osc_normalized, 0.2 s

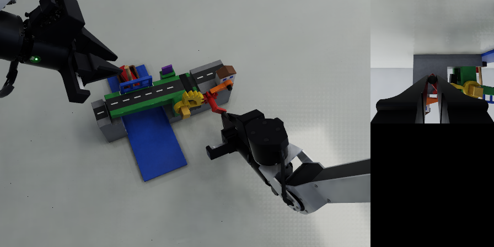R 363 -151 58, 85 16 -50, -19 98 1, 12. L 415 53 250, 12 -69 -72, 99 17 0, 27. Camera 109 2 636, 41 -9 -91, -22 -98 0

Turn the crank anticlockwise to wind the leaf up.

[0.007, -0.027, 0.053, 0.000, 0.000, 0.000, 1.00, 0.000, 0.000, 0.000, 0.000, 0.000, 0.000, 0.36]
